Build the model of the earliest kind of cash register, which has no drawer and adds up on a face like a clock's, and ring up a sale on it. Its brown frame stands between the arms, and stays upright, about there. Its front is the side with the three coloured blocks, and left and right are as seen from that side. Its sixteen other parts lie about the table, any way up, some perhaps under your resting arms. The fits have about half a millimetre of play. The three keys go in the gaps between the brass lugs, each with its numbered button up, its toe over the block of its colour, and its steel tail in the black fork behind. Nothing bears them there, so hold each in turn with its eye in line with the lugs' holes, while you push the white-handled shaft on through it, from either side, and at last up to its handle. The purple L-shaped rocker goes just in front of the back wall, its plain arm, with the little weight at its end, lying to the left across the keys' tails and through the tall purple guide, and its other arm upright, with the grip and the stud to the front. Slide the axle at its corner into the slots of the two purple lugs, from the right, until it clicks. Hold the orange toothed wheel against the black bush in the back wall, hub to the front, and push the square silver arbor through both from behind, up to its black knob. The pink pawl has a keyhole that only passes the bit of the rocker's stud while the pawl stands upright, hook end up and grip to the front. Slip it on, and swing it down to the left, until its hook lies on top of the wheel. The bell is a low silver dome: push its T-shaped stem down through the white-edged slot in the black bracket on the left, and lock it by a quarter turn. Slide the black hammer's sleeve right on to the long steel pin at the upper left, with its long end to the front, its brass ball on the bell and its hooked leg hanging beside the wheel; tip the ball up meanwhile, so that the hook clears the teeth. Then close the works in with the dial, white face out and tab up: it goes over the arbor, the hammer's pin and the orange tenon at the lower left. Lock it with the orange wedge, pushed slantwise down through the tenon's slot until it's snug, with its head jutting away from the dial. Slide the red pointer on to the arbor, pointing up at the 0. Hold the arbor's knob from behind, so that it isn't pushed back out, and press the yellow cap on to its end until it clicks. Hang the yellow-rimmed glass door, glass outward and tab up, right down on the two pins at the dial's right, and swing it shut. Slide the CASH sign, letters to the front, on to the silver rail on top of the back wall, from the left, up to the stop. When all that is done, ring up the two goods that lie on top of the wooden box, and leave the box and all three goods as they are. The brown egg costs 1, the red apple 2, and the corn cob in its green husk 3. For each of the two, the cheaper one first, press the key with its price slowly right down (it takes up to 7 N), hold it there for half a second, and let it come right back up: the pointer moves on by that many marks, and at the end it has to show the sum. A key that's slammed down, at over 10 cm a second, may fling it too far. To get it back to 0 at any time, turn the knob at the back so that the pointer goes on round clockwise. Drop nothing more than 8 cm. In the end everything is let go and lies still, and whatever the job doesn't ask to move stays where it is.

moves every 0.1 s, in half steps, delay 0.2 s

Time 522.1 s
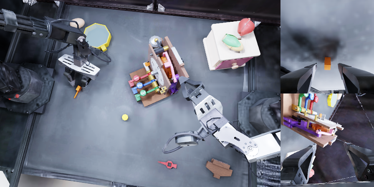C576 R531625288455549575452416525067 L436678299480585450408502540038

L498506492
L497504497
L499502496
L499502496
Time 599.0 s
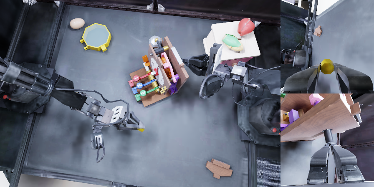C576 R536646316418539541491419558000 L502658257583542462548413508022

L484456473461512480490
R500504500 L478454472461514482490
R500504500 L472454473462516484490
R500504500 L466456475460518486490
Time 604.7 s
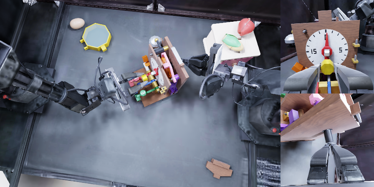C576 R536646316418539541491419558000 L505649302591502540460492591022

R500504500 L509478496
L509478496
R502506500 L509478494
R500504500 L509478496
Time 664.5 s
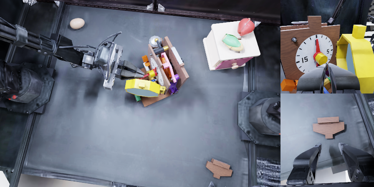C576 R567672212519580557594502465041 L503646302596509475525497597000

R506524517502498498500
R506520517
R506518517
R503518516
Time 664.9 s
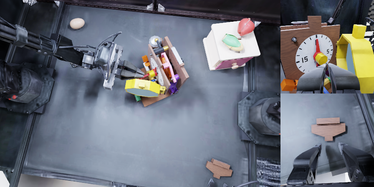C576 R568675214519580557594502466041 L503646302596509475525497597000

R501514512
R503514512
R503516516
R503518516
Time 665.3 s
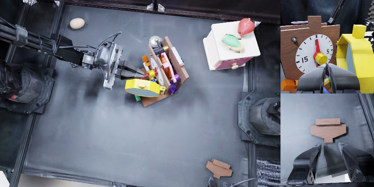C576 R569677215519580557594501467041 L503646302596509475525497597000

R501514512
R503510512
R502508510
R500508510
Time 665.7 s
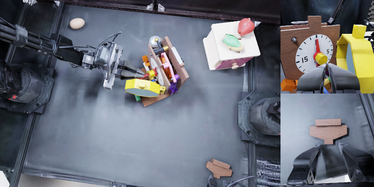C576 R569678216519580557594501467041 L503646302596509475525497597000

R502508508
R500508508502500500460
R499506506502500500460
R501504506504500499474
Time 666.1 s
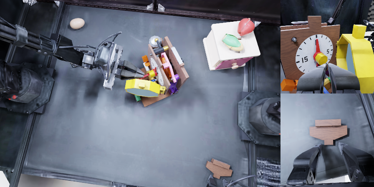C576 R569679216519580557594501467033 L503646302596509475525497597000

R501504504502500500479
R501504504502500500479
R500504502502500500479
R500504502
R500504502
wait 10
R500504502
hold
R500494502
R500484502
R498468502498500500490
R499450504
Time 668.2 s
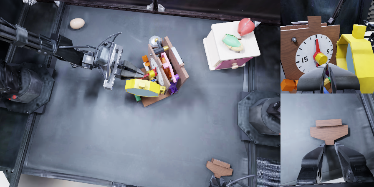C576 R569679217519579558594502467021 L503646301596509475525497597000

R492438518487504507490
R487436534480510511490
R485446536478512513490
R489458533482510512490
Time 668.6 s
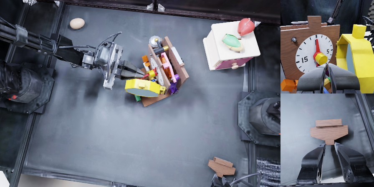C576 R568672219519581556594502466021 L503646301596509475525497597000

R495476515489504506490
R498486502493500504490
R499492496
R499492496
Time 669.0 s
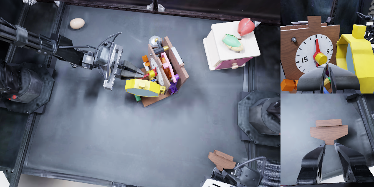C576 R567666225518586548592503460021 L503646301596509475525497597000

R499494494
R499492496
R501494496
R502496498
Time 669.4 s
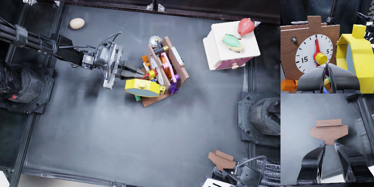C576 R567666225517586547592503460021 L503646301596509475525497597000

hold
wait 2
R492488510494504501490
R484474520486508503490
R471452545475514509490
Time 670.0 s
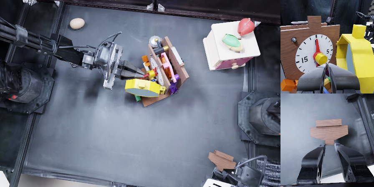C576 R566665225517587546592503461021 L503646301596509475525497597000

R465436563468518513490
R465430573465520520490
R473430575466520522490
R480436578468520523490
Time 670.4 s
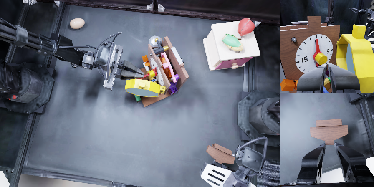C576 R562656232514594531589502454021 L503646301596509475525497597000

R484438579471520525490
R486444577471522525490
R486448577472522522490
R482448576471524519490
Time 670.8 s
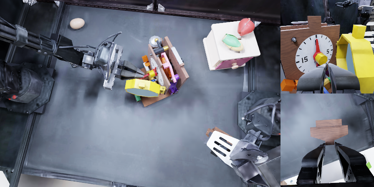C576 R559644246502599510583504444021 L503646301596509475525497597000

R480448576471524517490
R475444575469524519490
R471440574469524519490
R464434571468524521490
